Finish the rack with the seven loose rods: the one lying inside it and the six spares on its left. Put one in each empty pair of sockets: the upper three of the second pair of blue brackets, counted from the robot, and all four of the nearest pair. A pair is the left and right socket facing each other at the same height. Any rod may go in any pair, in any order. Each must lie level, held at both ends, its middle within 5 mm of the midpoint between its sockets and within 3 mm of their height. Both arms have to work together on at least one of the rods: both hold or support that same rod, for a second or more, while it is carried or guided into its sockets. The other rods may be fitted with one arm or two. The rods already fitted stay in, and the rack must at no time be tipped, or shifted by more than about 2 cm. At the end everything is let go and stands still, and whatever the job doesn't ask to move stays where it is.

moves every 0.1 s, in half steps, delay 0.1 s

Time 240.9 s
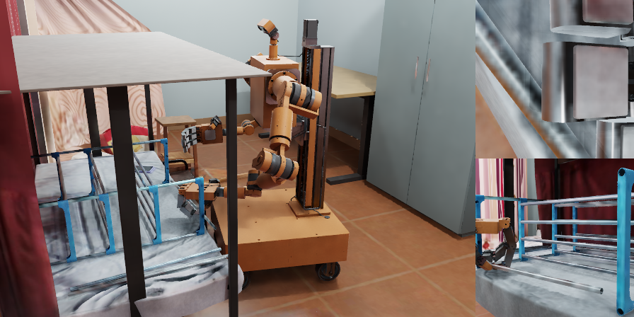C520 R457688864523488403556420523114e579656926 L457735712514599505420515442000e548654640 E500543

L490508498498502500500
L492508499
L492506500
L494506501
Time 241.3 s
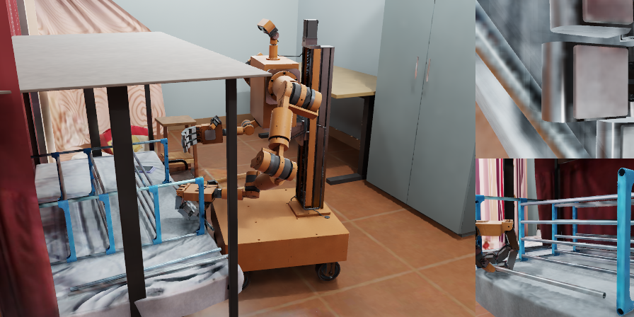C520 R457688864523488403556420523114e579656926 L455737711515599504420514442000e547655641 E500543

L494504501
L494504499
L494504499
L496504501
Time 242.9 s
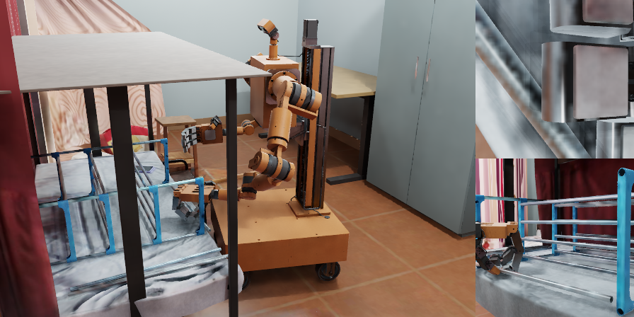C520 R457688864523488403556420523114e579656926 L452739713515599504419514443000e545657643 E500543

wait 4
L498496502
L495494503
L497496504
L497498504
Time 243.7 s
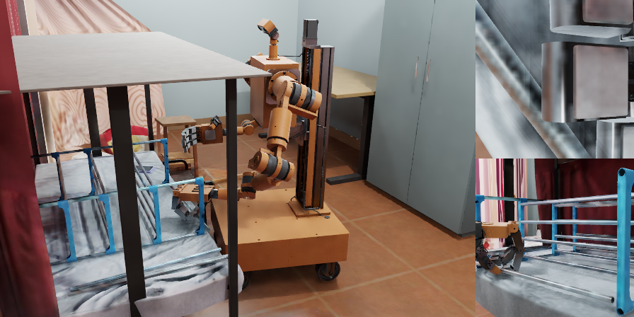C520 R457688864523488403556420523114e579656926 L451738713514599504419514443000e545657644 E500543

L497500504
L497500504
L497500504
L497500504
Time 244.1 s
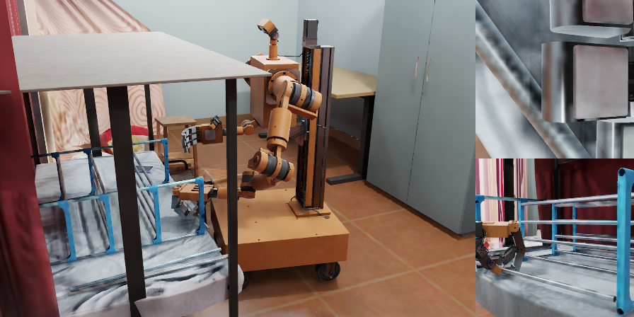C520 R457688864523488403556420523114e579656926 L451738714514599504419514443000e545657644 E500543

L497500504
L497500506
L497500504
L497500504
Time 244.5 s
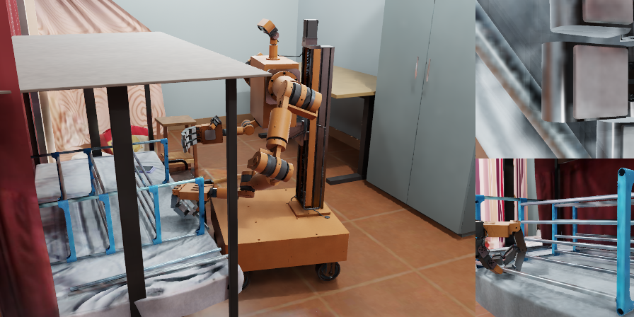C520 R457688864523488403556420523114e579656926 L450738715514599504419514443000e544657644 E500543

hold
hold
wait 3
L500502502500502500500
L501502504
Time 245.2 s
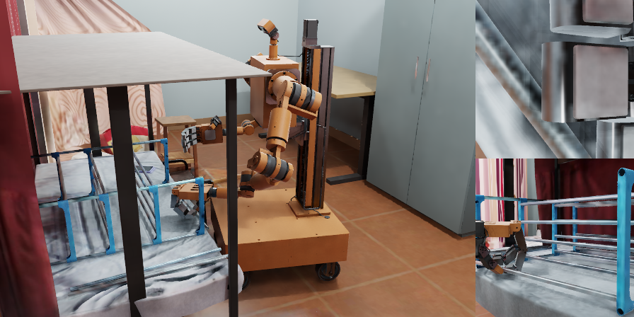C520 R457688864523488403556420523114e579656926 L450738716514599504419514443000e544658645 E500543

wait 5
L498500502
L499500504
L499500506
L497502506
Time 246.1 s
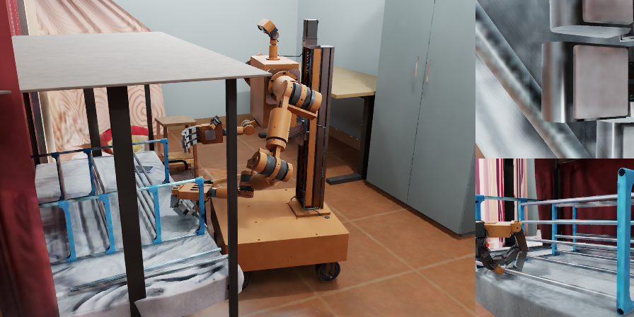C520 R457688864523488403556420523114e579656926 L450738717514599504419514444000e544658645 E500543

hold
hold
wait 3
L497500504
L495500507
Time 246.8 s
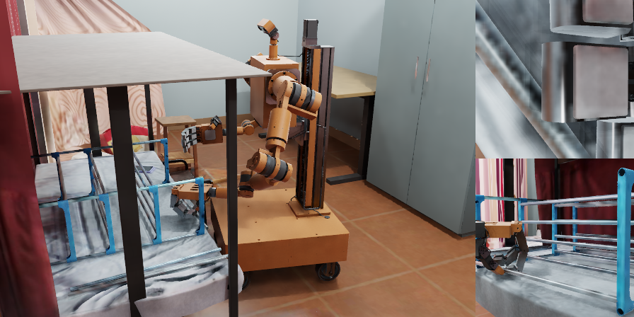C520 R457688864523488403556420523114e579656926 L450738717514599504419514444000e543658646 E500543

L494502509
L495502507502502500500
L495500507
L495500505
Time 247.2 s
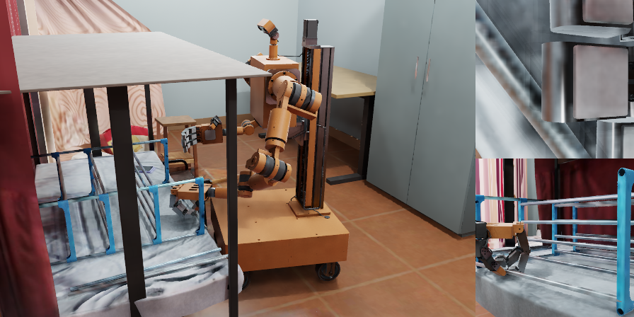C520 R457688864523488403556420523114e579656926 L448739719515599505418515444000e543659647 E500543

L495500503
L496500499
L496500497500502500500
L494500499
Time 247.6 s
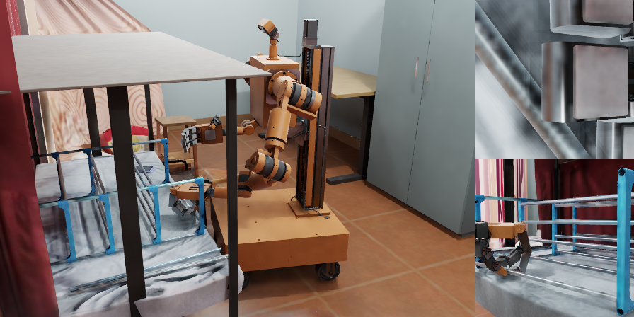C520 R457688864523488403556420523114e579656926 L448739719514599505418515445000e542659647 E500543

L494500499
L494500499500502500500
L496500499
L494500497
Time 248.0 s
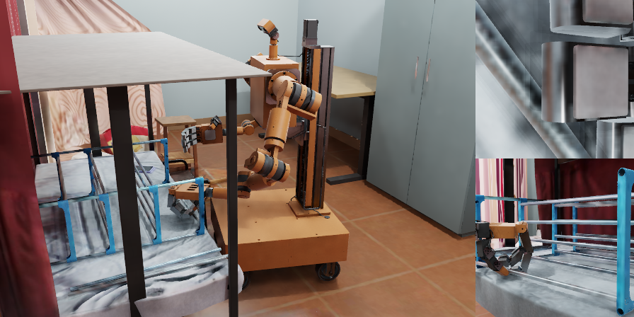C520 R457688864523488403556420523114e579656926 L446739719515599505417515446000e541659647 E500543

L494500497500502500500
L496500499
L496498497
L499500496
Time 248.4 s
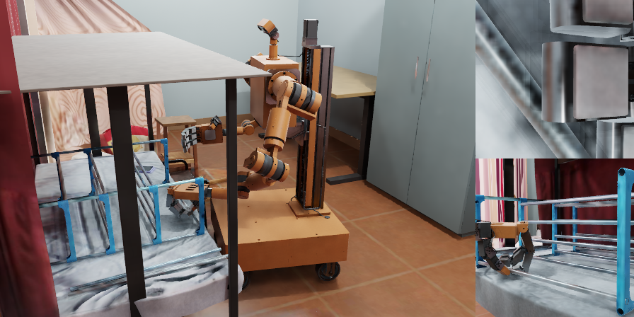C520 R457688864523488403556420523114e579656926 L445738719514599505417515447000e541658647 E500543

hold
hold
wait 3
L498500498
L499498496
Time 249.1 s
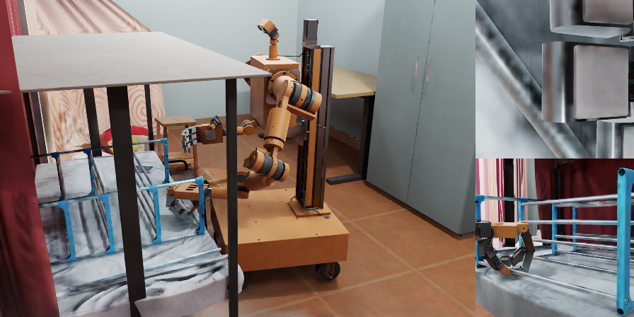C520 R457688864523488403556420523114e579656926 L445738719515599505417515447000e541658647 E500543

L501498496498502500500
L501500496
hold
hold
